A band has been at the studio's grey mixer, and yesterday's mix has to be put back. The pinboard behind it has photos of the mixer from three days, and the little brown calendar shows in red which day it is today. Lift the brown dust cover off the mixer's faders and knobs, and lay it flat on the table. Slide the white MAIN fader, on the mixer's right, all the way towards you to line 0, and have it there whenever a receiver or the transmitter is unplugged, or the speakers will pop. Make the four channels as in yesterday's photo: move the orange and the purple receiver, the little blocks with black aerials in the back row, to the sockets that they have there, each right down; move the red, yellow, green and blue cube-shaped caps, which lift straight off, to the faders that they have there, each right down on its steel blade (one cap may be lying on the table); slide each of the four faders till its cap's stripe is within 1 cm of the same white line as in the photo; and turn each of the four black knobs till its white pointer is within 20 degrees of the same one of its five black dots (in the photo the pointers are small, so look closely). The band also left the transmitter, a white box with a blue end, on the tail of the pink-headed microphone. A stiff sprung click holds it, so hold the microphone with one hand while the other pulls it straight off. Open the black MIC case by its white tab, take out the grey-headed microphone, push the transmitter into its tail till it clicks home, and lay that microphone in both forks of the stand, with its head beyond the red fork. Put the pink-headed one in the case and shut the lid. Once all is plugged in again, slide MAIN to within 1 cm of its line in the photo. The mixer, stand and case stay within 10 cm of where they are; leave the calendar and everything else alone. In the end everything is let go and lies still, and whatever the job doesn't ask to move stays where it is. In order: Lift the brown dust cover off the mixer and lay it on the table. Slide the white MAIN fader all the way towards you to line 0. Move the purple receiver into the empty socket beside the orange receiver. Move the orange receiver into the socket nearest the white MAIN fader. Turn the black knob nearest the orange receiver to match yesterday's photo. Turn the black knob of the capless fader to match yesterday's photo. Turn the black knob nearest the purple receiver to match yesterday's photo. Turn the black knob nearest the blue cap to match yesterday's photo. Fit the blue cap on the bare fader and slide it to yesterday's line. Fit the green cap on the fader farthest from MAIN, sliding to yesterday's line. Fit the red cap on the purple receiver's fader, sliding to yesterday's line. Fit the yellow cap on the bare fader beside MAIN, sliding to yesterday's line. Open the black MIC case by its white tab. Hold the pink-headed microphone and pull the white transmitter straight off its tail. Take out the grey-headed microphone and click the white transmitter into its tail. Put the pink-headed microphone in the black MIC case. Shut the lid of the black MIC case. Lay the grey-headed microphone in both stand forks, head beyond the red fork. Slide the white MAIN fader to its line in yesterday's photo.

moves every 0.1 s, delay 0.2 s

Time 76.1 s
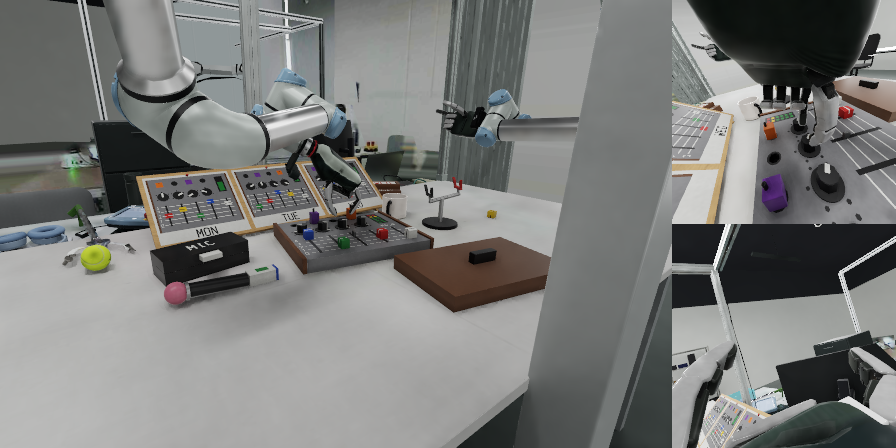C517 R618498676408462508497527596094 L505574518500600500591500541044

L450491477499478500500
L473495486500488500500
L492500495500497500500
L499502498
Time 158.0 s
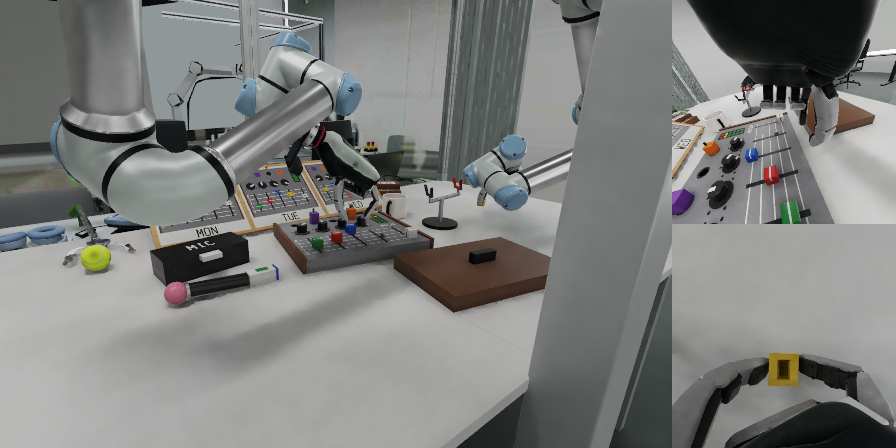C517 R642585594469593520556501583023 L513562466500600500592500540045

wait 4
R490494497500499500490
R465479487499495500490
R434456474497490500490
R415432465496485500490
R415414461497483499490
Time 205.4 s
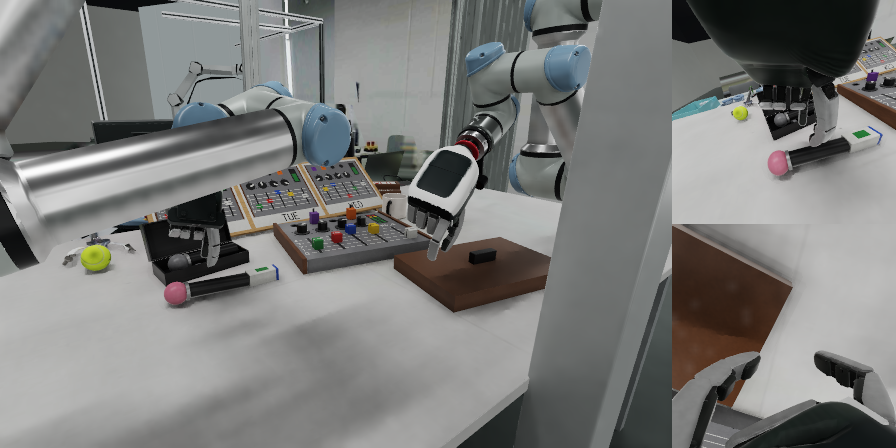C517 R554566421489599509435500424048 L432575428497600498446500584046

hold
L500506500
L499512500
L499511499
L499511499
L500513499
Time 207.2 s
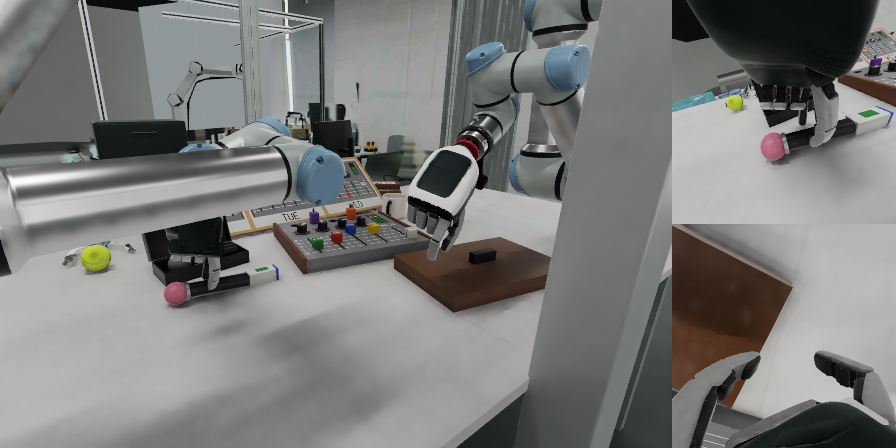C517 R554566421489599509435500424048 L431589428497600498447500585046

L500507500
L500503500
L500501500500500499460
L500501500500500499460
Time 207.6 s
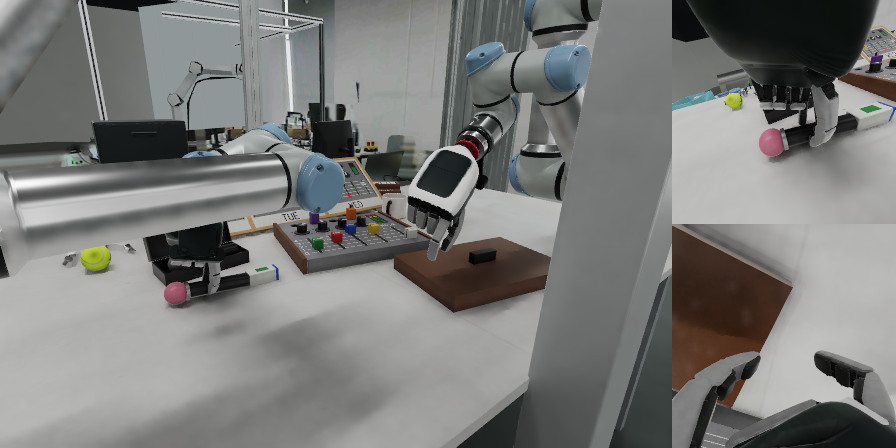C517 R554566421489599509435500424048 L431591428498600498447500585037

L500500500501500500476
L500500500500500500476
L500500500500500500476
L500495500
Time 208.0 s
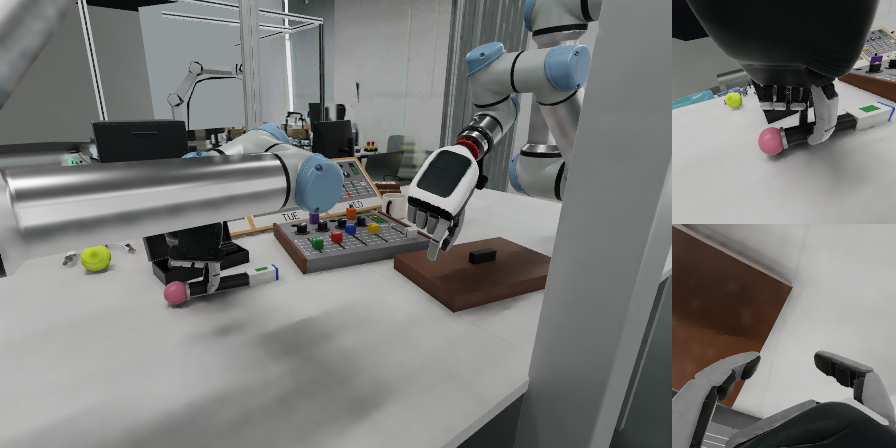C517 R554566421489599509435500424048 L431591428498600499447500585029

L500489500
L500485500
L500485500
L500484500
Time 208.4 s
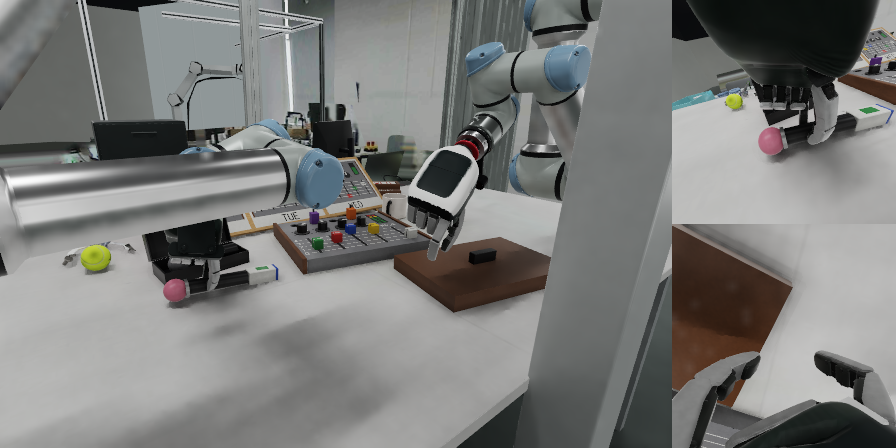C517 R554566421489599509435500424048 L431588427498600498447500585029

L500484501
L500490501
L500496501
hold
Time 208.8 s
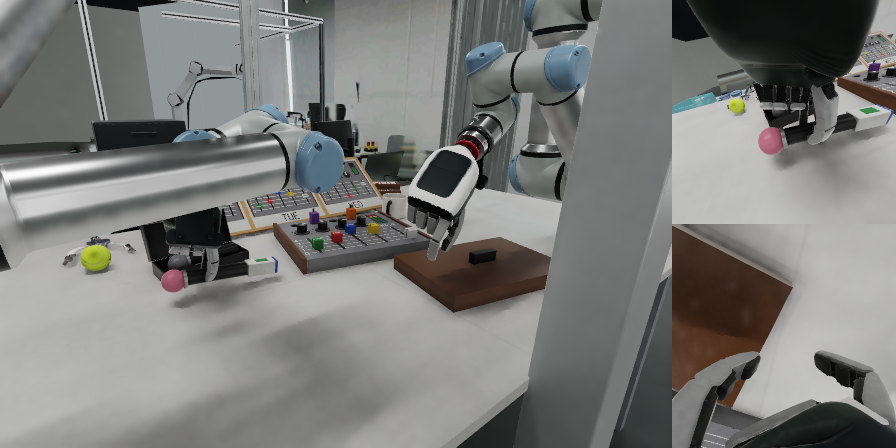C517 R554566421489599509435500424048 L431583427498600498447500585029

hold
L510501501499503499490
L537504501494512497490
L572505501490523495490
L597500500489533494490
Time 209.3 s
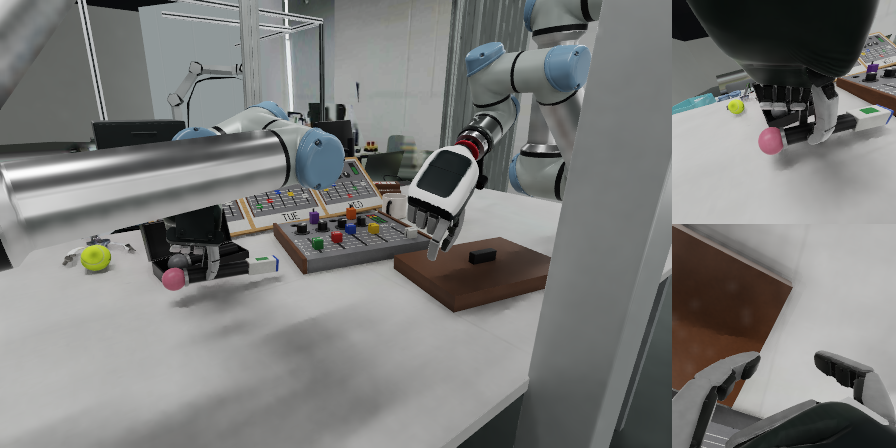C517 R554566421489599509435500424048 L439584428500600494455505589029

L602492499491537495490
L589487499495535496490
L561488499498524497490
L528494499500511498490
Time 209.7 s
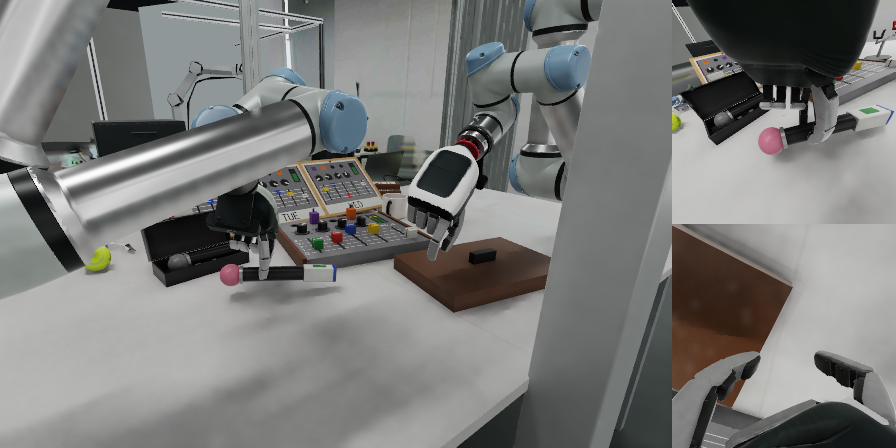C517 R554566421489599509435500424048 L470582428501599484493516598029

L508498500
hold
hold
hold
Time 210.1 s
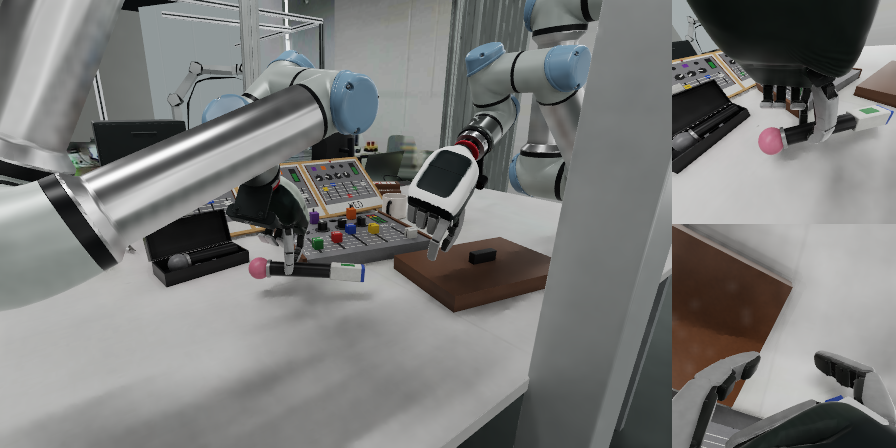C517 R554566421489599509435500424048 L477580428501599484502516599029

L511501500500505500490
L536503500500516499490
L567503500503529497490
L589500501506539496490
L595494501511542496490
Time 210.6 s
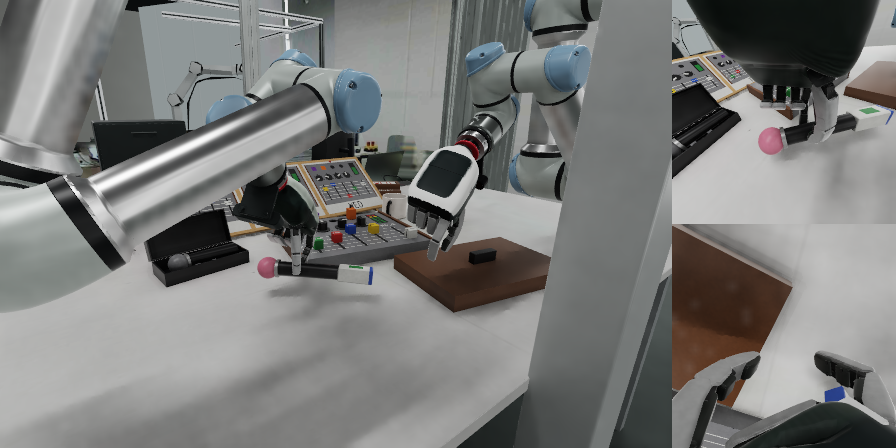C517 R554566421489599509435500424048 L492581428499599486527514595030

L585490502512538496490
L558491501510526497490
L526495501505511499490
L507499500502503500490
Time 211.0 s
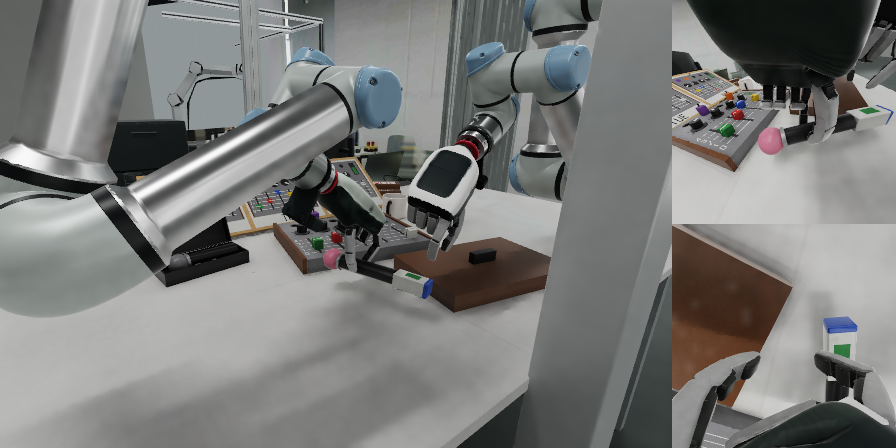C517 R554566421489599509435500424048 L519578429500600499564501577030

hold
hold
hold
hold
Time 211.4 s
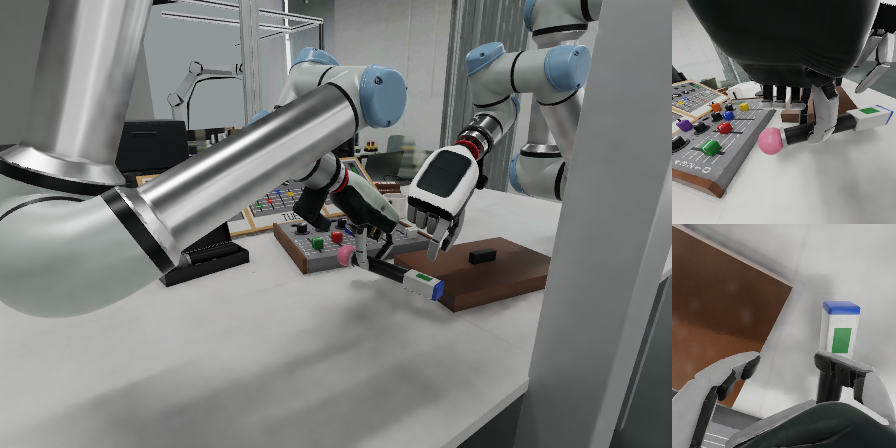C517 R554566421489599509435500424048 L521578428500600500565500576030

R496501495
R492503491
R493502491
R492502490
R491502489500500501500
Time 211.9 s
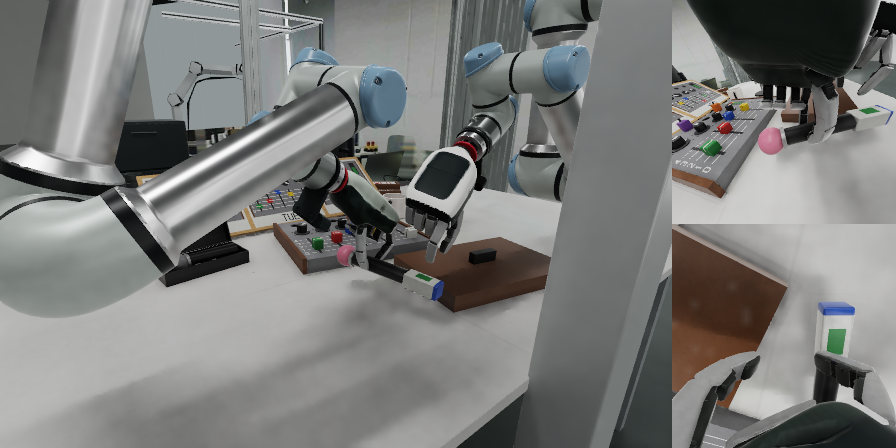C517 R552567419489599509435500424048 L520578429500600500565500576030

R492502490
R493502490
R491502489501500501500
R492502489
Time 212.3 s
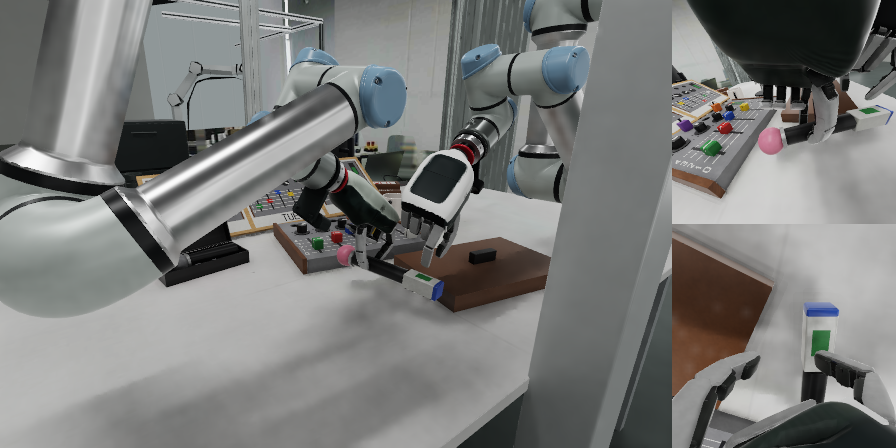C517 R550568417489599510435500424048 L520578429500600500565500576030

R492501490
R493502490
R492502490
R494504492500500501500
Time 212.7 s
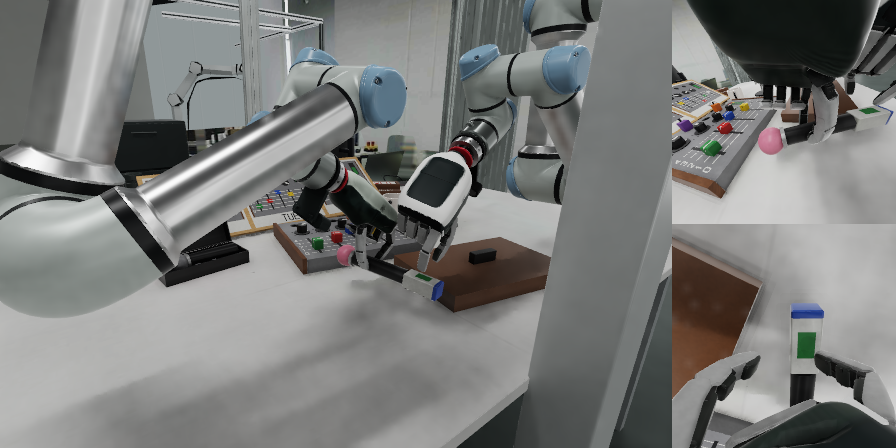C517 R546569413488599511435500424048 L520578429500600500565500576030

R494505493
R495505493
R497506495
R498506496
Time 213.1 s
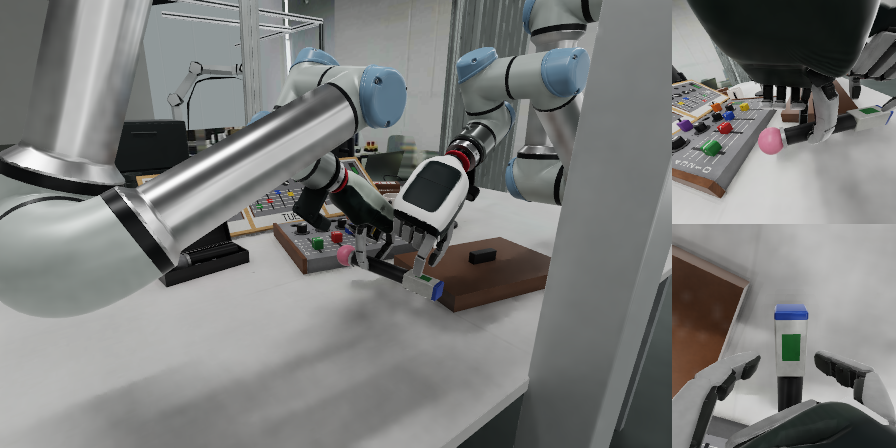C517 R545571411487599511435500424048 L520578429500600500565500576030

R499507498
R500507498
R500506499
R500505499
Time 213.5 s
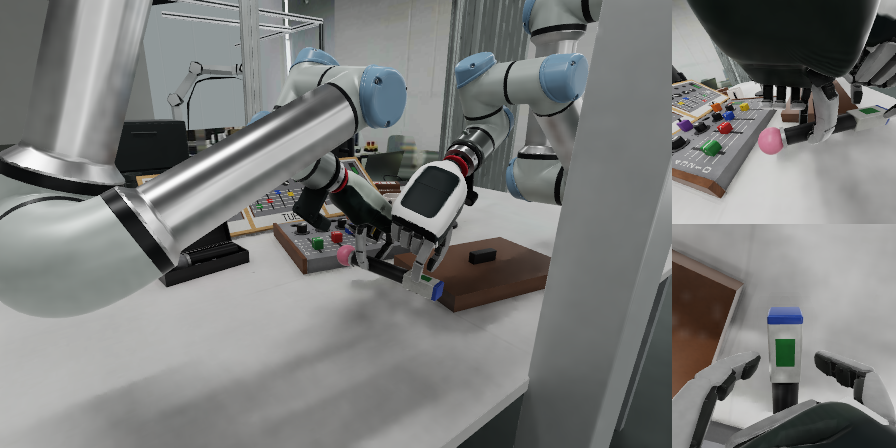C517 R544573410487599511435500424048 L520578429500600500565500576030

R500505499
R500505499
R500505499
R500504499
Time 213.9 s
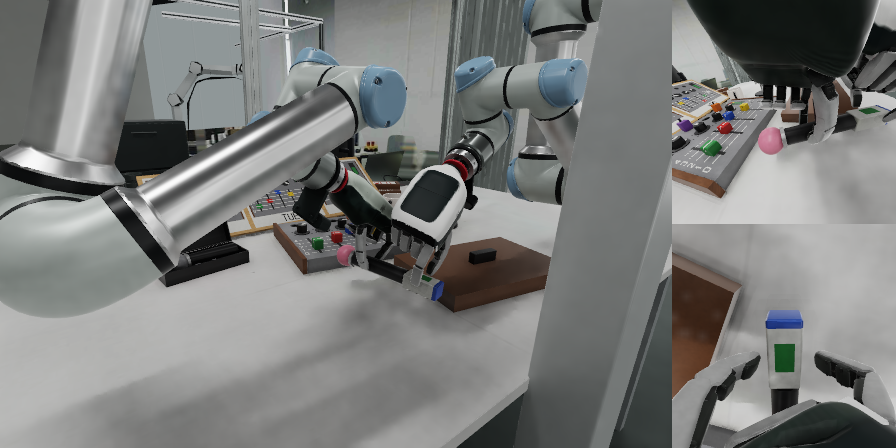C517 R544575410487599511435500424048 L520578429500600500565500576030

R500503500
R500503500
R500503500
R500503499
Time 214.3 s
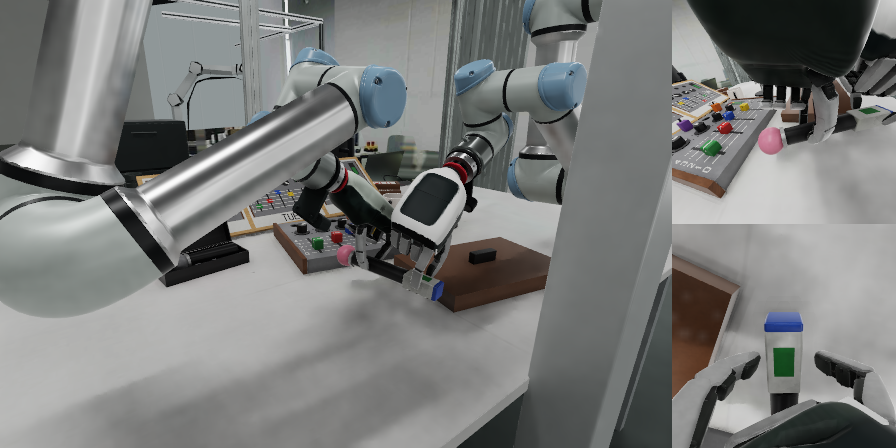C517 R544576410487599511435500424048 L520578429500600500565500576030

R500503499
R500503499
R500503500
R500503500
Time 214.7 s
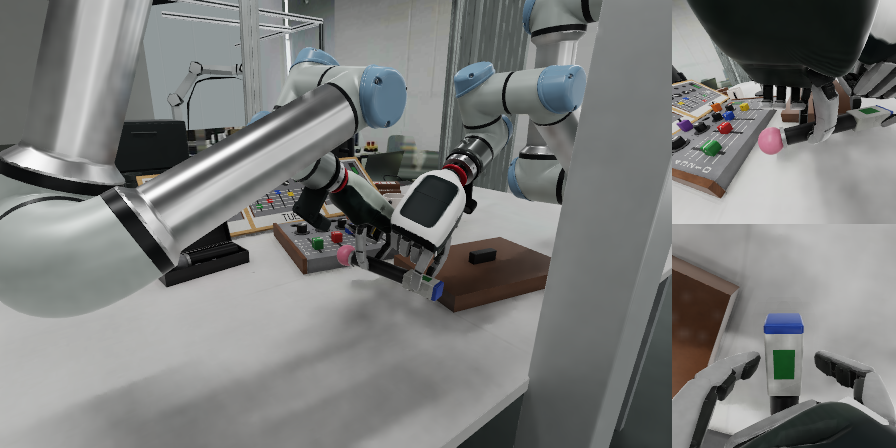C517 R544577410487599511435500424048 L520578429500600500565500576030

R500504500
R500503499
R500503499
R500502499
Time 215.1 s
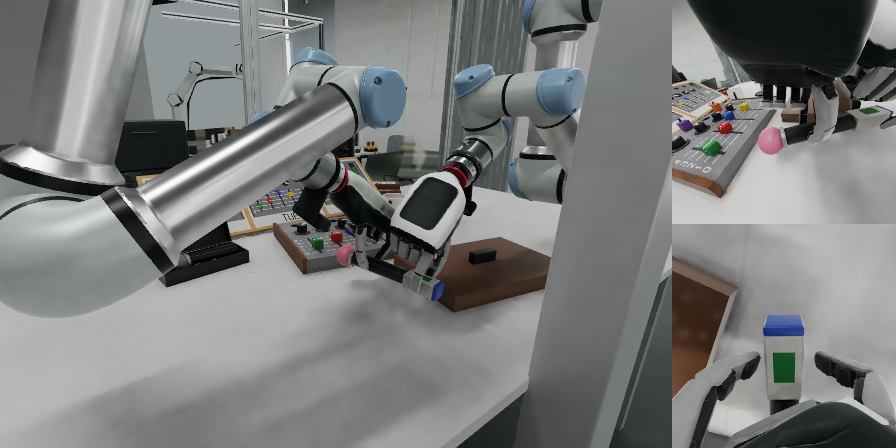C517 R544578410487599511435500424048 L520578429500600500565500576030

hold
hold
R501500500501500501460
R501500500501500501460
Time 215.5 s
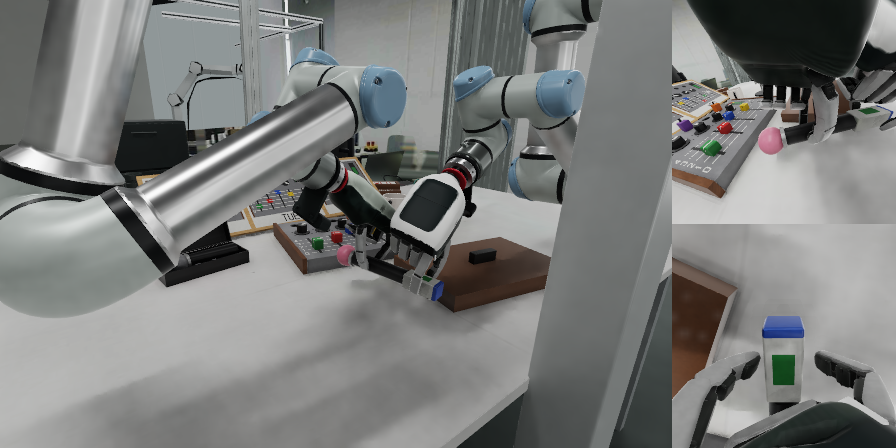C517 R544579410487599511435500424048 L520578429500600500565500576030

R500500500500500500474
R500500499499500500473
R500500499500500500473
hold
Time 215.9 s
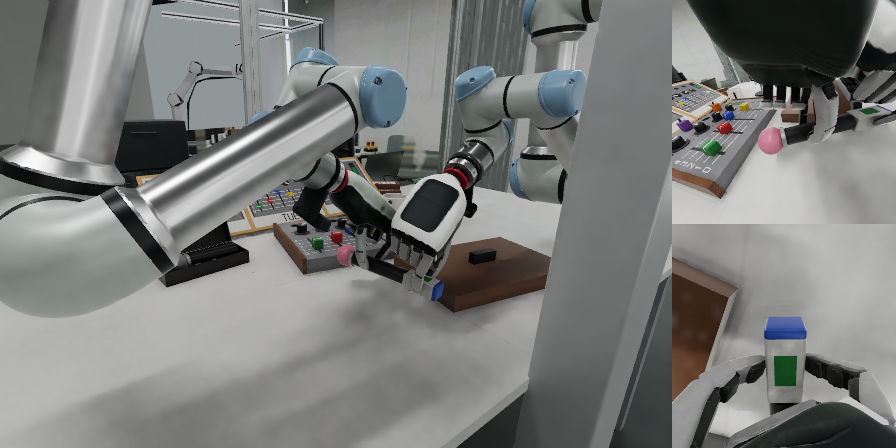C517 R544579410487599511435500424031 L521578429500600500565500576030

hold
hold
hold
R501500498 L498500502
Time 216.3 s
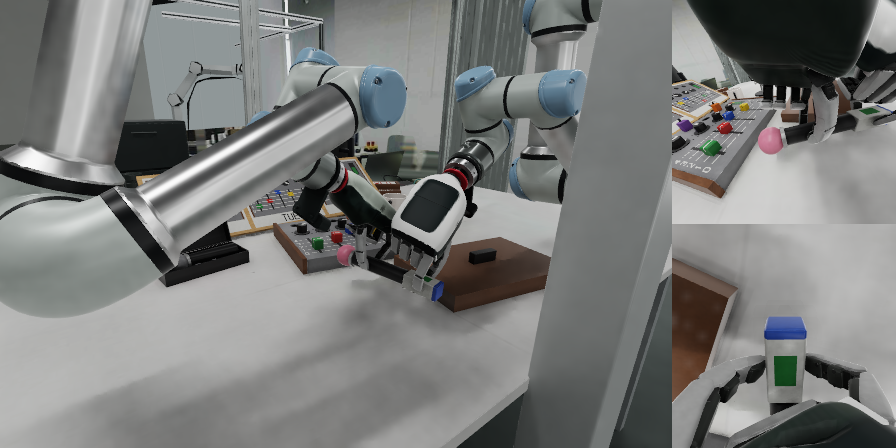C517 R544579409487598511435500424031 L520578429500600500565500576030

R503500497 L496500503
R504500497 L495500504
R503500498 L497499504
R503500498 L497499503
R503500498 L497499503
R503500499 L498500503
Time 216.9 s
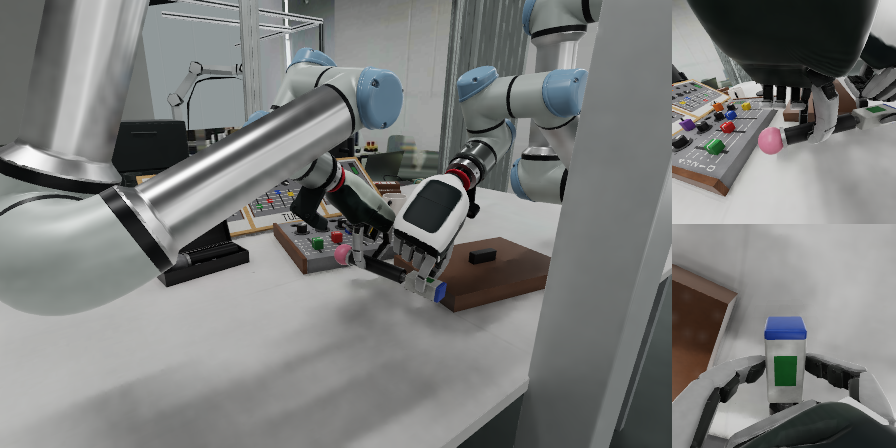C517 R545579408487598511435500424031 L518578430500600500565500576030

R502500500 L498500503
R502500499 L499500502
R502500499 L498499502
R502501500 L499500502
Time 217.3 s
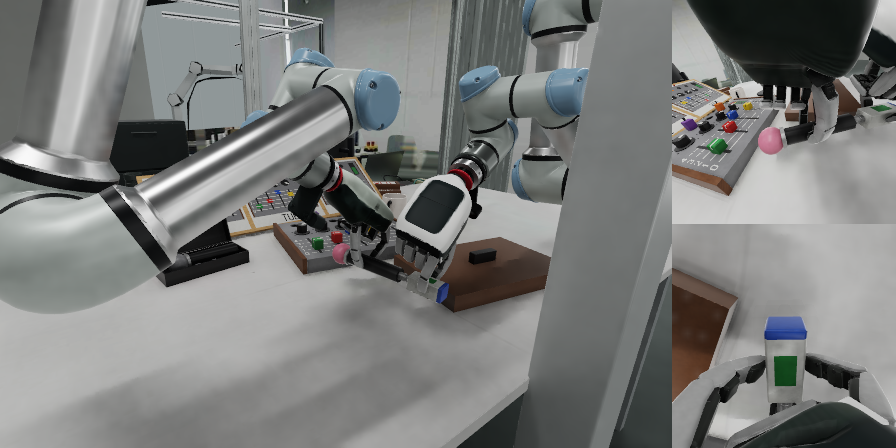C517 R546579407487598511435500424031 L518578431500600500565500576030

R502501500 L498500502
R502501500
R502500500 L499499502
R502500500
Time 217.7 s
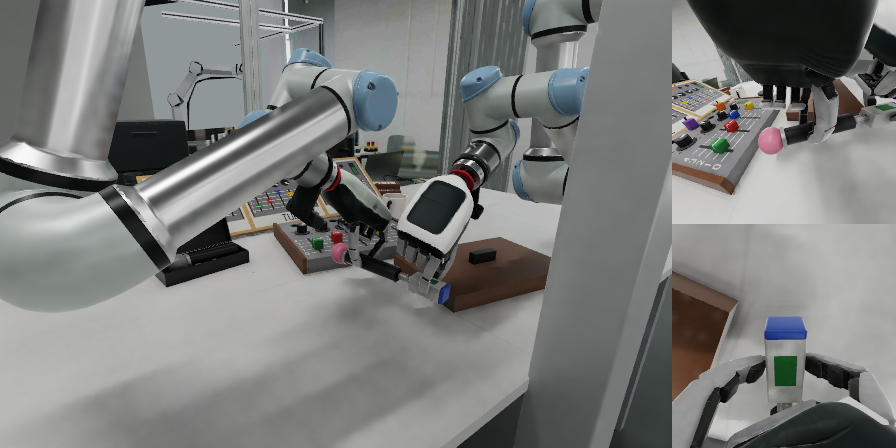C517 R547579407487598511435500424031 L517578432500600500565500576030

R502500499 L498500502
R502501500 L499500502
R502500500 L499500502
R502500500 L499500501
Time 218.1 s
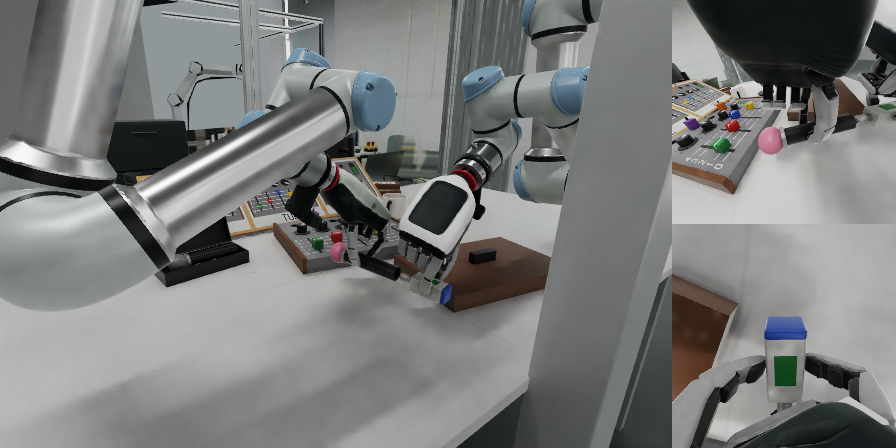C517 R547579406487598511435500424031 L516578432500600500565500576030

hold
hold
hold
hold
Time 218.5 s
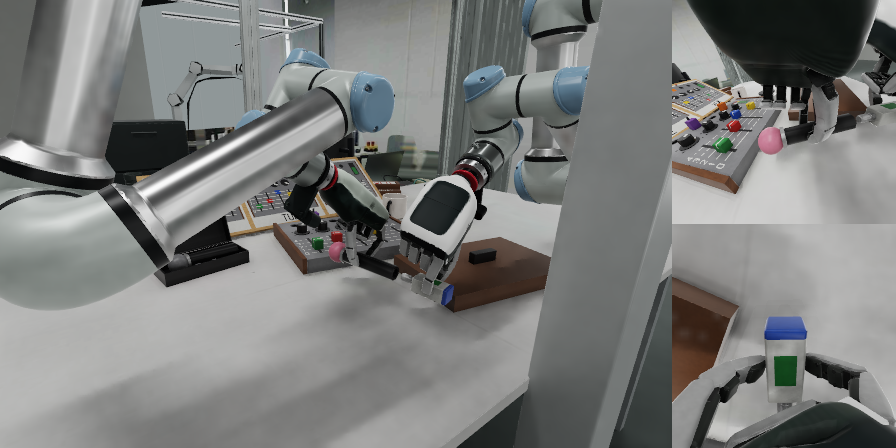C517 R548579406487598511435500424031 L516578433500600500565500576030

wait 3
L496503496
L493505492
L493505492
L495504492
L494505491
L494505491
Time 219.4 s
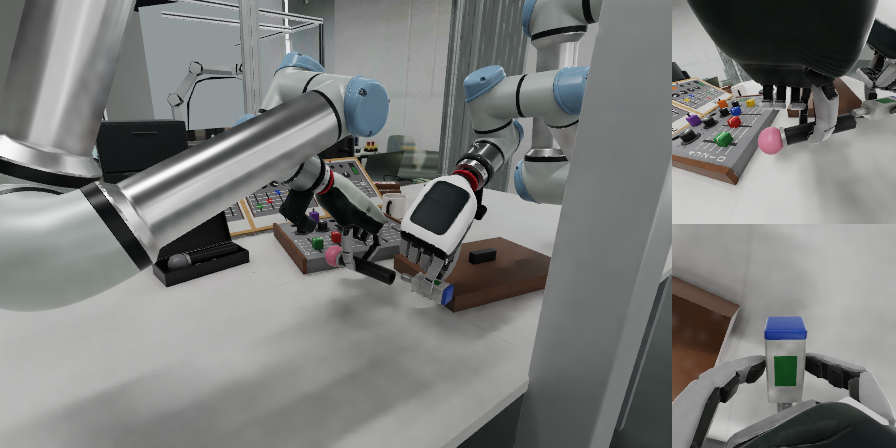C517 R548579406487598511435500424031 L513580430500600500565500576030

L494505491
L493505491
L494504492
L494504492501500501490
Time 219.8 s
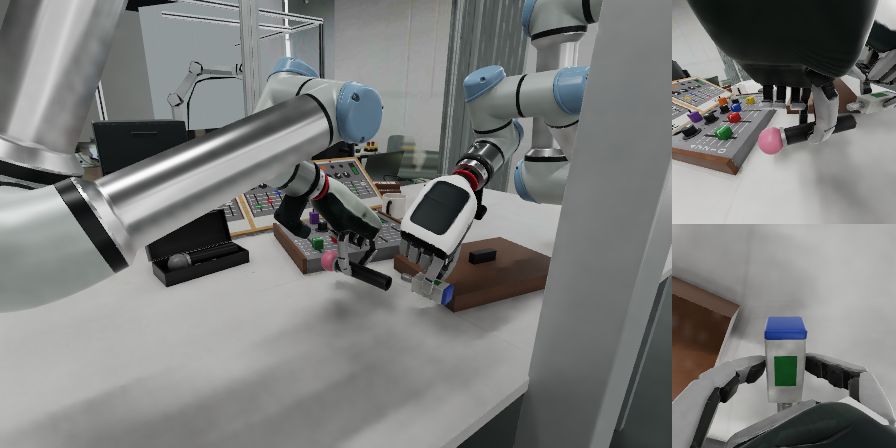C517 R548579406487598511435500424031 L510582426500600500565500576030

L494505491
L494505491
L495505492
L494505491
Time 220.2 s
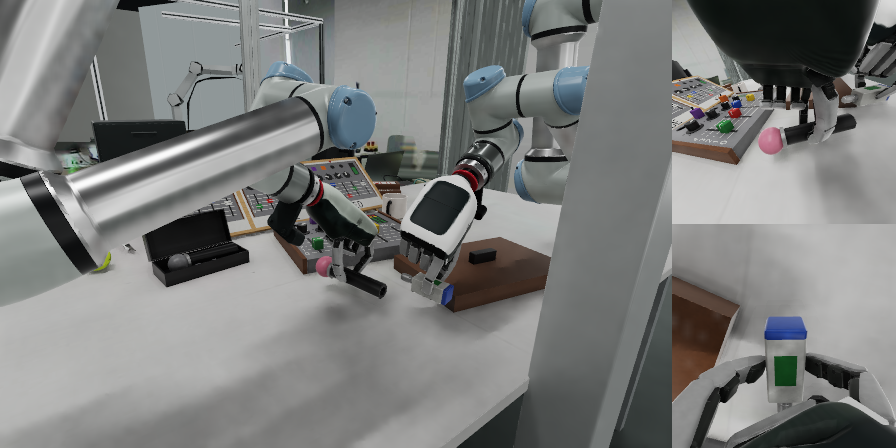C517 R548579406487598511435500424031 L508584423499600501565500576030

L494505491
L494504491
L494505491
L494505492
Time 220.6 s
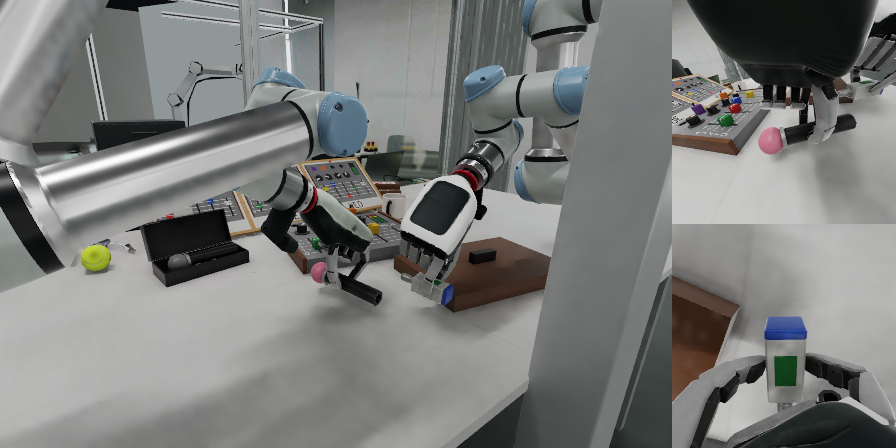C517 R548579406487598511435500424031 L505586420499600501565500576030

L497508495
L499510497
L499510497
L500508498
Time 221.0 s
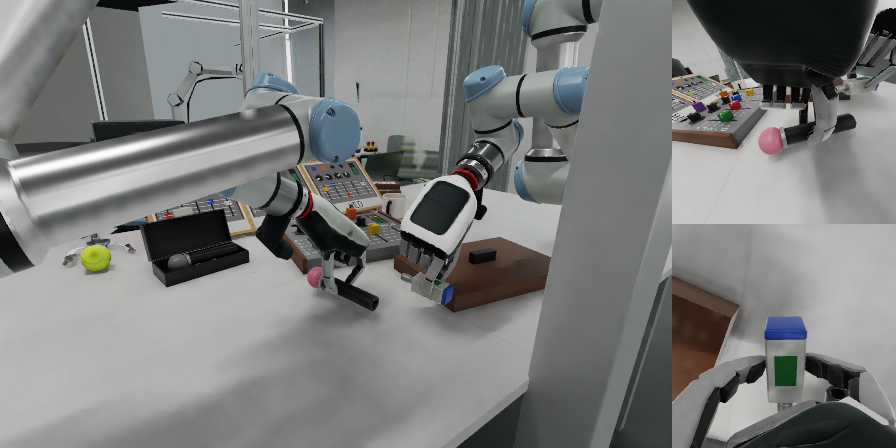C517 R548579406487598511435500424031 L504589419499600501565500576030

L500508499
L500506500
L500503500
L500501499500500501522
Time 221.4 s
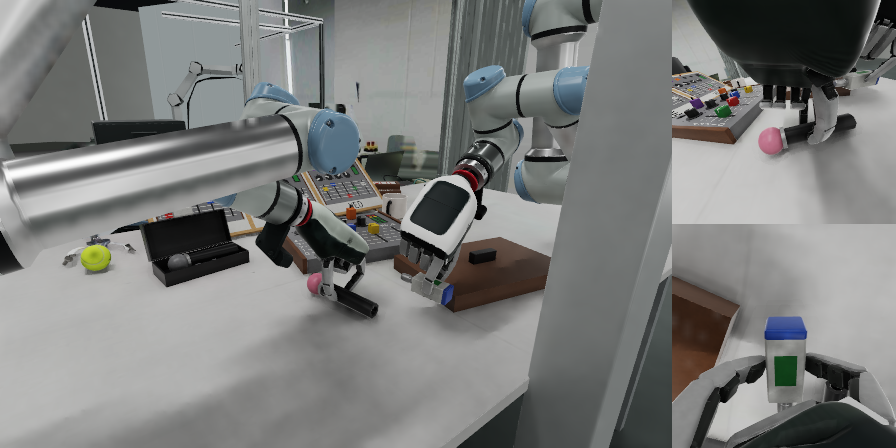C517 R548579406487598511435500424031 L504591419499600501565500576030

L500501499500500501522
L500501499500500501514
L501500500500500500505
hold
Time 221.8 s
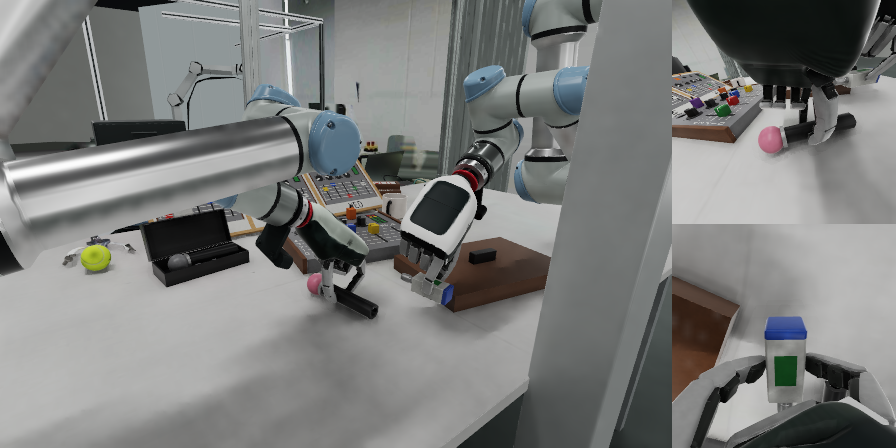C517 R548579406487598512435500424031 L504592418498600501565500576039

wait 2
L500494500500500500506
L500488500500500500506
L500483500500500500507
L499483501500500500506
